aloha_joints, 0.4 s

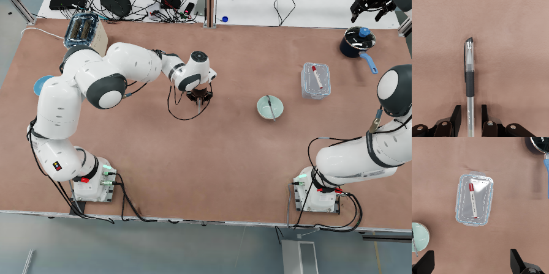R joints 1 0 -8 -92 -2 89 -11, 539 -600 459, -4 -4 -100, 7 -100 3, 89. L joints -51 37 0 -106 -1 141 -51, 409 43 17, -2 2 -100, 2 -100 -2, 27. Camera -249 -24 1133, 38 2 -93, 5 -100 0
[-0.883, 0.654, -0.007, -1.844, -0.012, 2.460, -0.885, 0.30, 0.019, 0.003, -0.144, -1.604, -0.028, 1.558, -0.186, 1.00]

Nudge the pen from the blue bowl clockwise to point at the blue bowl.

[-0.898, 0.609, -0.009, -1.839, -0.009, 2.434, -0.903, 0.30, 0.019, 0.003, -0.144, -1.604, -0.028, 1.558, -0.186, 1.00]
